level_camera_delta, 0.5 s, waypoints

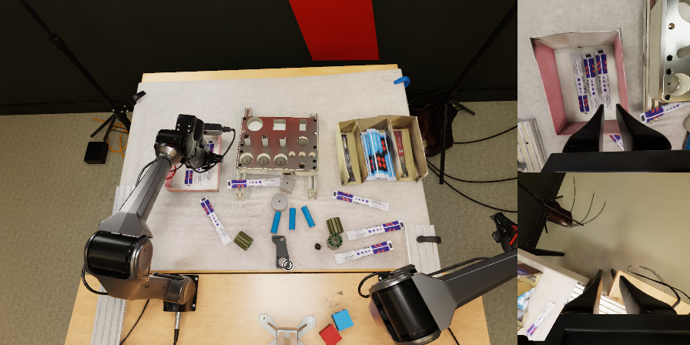R 506 792 126, 29 95 12, 39 0 -92, 28. L -235 860 390, 1 98 21, 100 1 -9, 18. Camera 955, -8 92 38, 100 8 0

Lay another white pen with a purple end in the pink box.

R499500500500499499501 L535490485492551501508
